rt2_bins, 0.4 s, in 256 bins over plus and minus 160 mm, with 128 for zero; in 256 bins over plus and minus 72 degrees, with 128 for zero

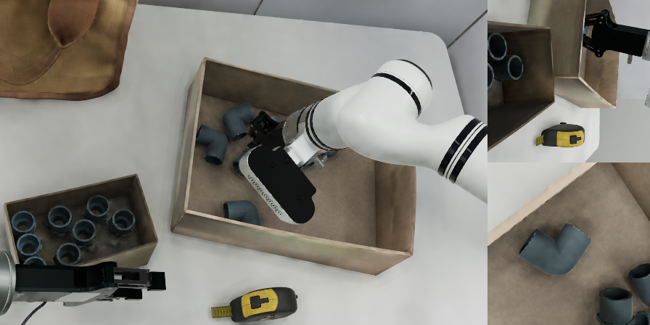R 471 -136 42, 27 2 -96, 73 65 22, 20. L 269 68 165, 0 -93 -38, -1 -38 93, 38. Camera 127 190 855, 35 -32 -88, -13 -95 29

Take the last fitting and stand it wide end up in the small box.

0 108 134 198 135 135 114 255 128 128 128 128 128 128 95
